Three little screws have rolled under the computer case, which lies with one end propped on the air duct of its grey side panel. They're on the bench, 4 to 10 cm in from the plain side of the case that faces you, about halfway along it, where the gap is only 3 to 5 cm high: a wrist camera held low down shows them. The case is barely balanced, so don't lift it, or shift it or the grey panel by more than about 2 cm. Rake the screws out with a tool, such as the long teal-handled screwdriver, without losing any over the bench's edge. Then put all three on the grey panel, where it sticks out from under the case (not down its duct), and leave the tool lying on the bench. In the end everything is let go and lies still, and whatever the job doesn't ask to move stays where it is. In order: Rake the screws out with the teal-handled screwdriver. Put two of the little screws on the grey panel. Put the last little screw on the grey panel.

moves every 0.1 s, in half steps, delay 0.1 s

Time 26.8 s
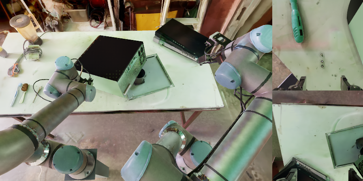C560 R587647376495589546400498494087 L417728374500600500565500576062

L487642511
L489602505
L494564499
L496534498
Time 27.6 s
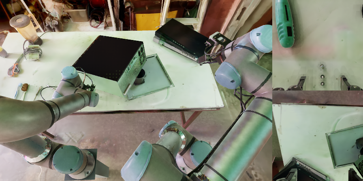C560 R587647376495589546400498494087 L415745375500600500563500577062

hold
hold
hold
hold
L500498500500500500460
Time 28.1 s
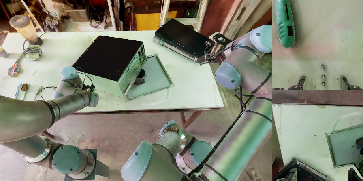C560 R587647376495589546400498494087 L415746375500600500563500577062

L500498500500500500460
L500498500500500500460
hold
L500498502500500500460
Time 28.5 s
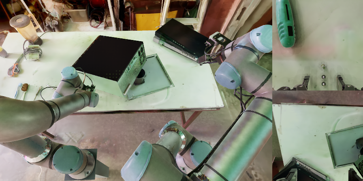C560 R587647376495589546400498494087 L415746375500600500563500577035

L500500502500500500466
L500500502500500500479
L500500502500500500479
L502496500500500502489
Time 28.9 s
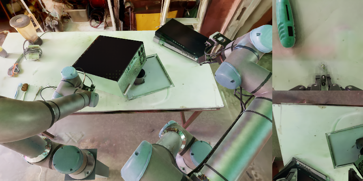C560 R587647376495589546400498494087 L415745375500600500563500577002

L502490500
L509478495508502505500
L515466491513502507500
L528456481525504515499
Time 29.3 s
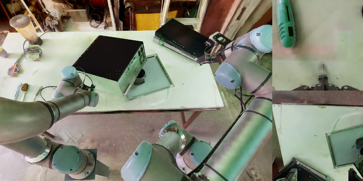C560 R587647376495589546400498494087 L415744375499600501564500577002

L539450472534506522499
L550446467542508526499
L556444461549508531499
L556446461549508531499
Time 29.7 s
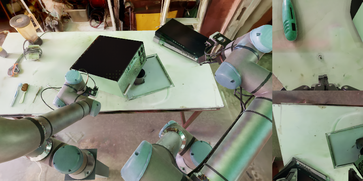C560 R587647376495589546400498494087 L420737372490598515566495575002

L554450463547508529499
L543460470540508524499
L534470477530506517499
L522480484521504512499
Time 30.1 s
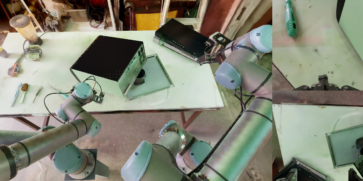C560 R587647376495589546400498494087 L426731368479592533569490572002

L513490491511502507499
L507496495506502505499
L502498496
hold
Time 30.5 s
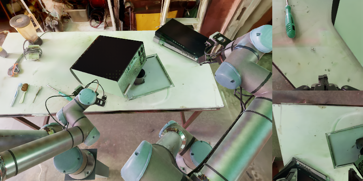C560 R587647376495589546400498494087 L428730367477590538570488570002

hold
hold
hold
hold
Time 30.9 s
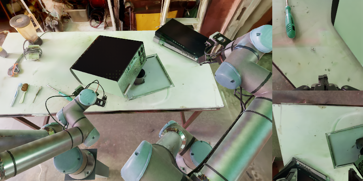C560 R587647376495589546400498494087 L428730366477589538571488570002

hold
L521502506502508500499
L581504518504530504499
L664510527505558511499
L745516523509588515499
L717512518509576513499
L750518497511586515499
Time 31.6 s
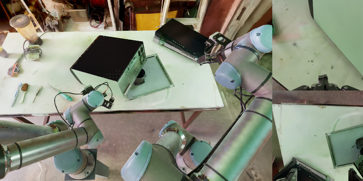C560 R587647376495589546400498494087 L448731369483588545586491550002

L746520475511584515499
L716518468511574513499
L660514470507554509499
L601508478506534505499
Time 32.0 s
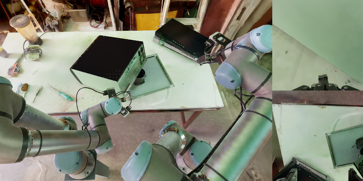C560 R587647376495589546400498494087 L474734367494585552598495520002

L556504488504518502499
L529502493502510502499
L514500497
L508500499
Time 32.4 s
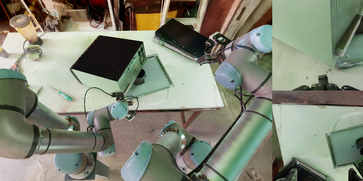C560 R587647376495589546400498494087 L481734365497584554599496512002

L504500500
hold
hold
L506498503498496498499
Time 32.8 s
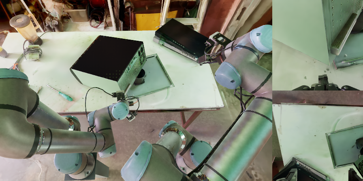C560 R587647376495589546400498494087 L482734365498584554599496511002

L527496511497490494499
L558494522491480487499
L597496538486470480499
L633496558481458474499
L663500581475448467499
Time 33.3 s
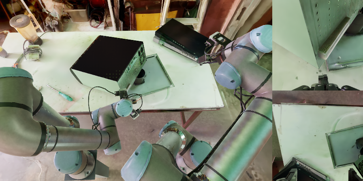C560 R587647376495589546400498494087 L490733368498586551598491520002

L685508603472438463499
L697516624468432461499
L697526642466428460499
L689536656466426460499
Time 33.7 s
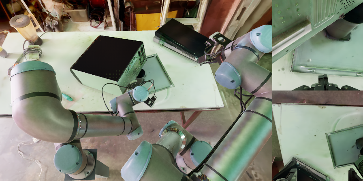C560 R587647376495589546400498494087 L513734381500592540587480545002

L673544662468428461499
L651548660469432465499
L624550649473438469499
L596546628477448474499
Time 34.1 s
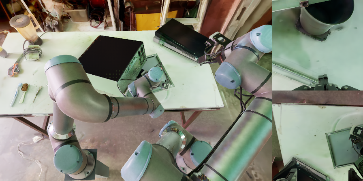C560 R587647376495589546400498494087 L534739400505596528566476571002

L567536597484462480499
L540524564489474487499
L520516536493486493499
L508508519496492498499
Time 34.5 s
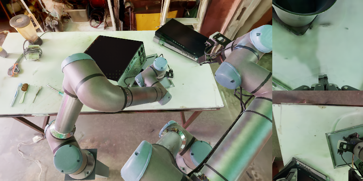C560 R587647376495589546400498494087 L542743411509597523553476581002

L503506508
L500502504
hold
hold
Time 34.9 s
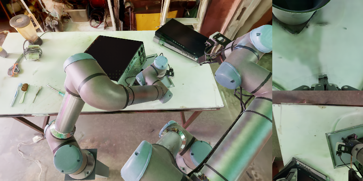C560 R587647376495589546400498494087 L542744412509597523552476582002

hold
hold
hold
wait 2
L500500500500500500540
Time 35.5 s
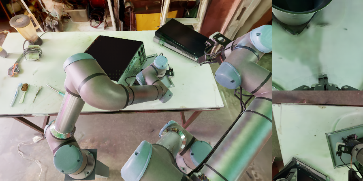C560 R587647376495589546400498494087 L542744412509597522551476583002

L500500500500500500540
L500494498500500500540
L498490498500500500540
L489474491500500500540
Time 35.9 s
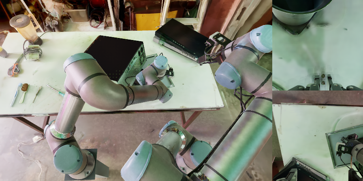C560 R587647376495589546400498494087 L542744412509597522551477583029

L478456484502502500532
L455434469504502502520
L432418455508502505520
L412404439510504505510
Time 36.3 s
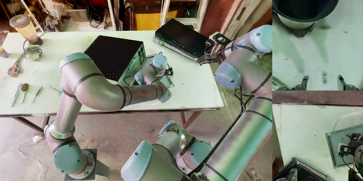C560 R587647376495589546400498494087 L538738410508597523552476582060

L395396429511504507500
L385392422511504507500
L378392417513504507500
L406418436509504507500
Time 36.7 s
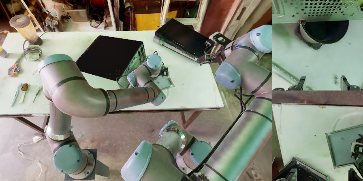C560 R587647376495589546400498494087 L526726401506596527554474580061

L404418434509504507500
L402416434509504507500
L393406427511504507500
L383398420511504507500
